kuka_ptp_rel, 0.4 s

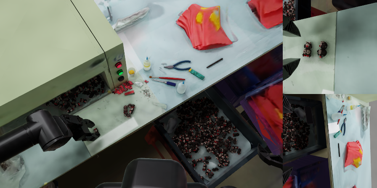R joints 36 -25 -78 -153 -27 69 71, 261 -436 201, 76 31 -58, 39 -92 2, 94. L joints -147 76 -152 -136 -97 -52 10, 326 241 53, 18 -36 -92, 85 52 -4, 44. Camera 51 16 1142, 38 2 -92, 1 -100 -2

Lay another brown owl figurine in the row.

L: PTP_REL {A1 0.75, A2 -1.19, A3 0.78, A4 0.60, A5 1.19, A6 0.04, A7 -0.26}
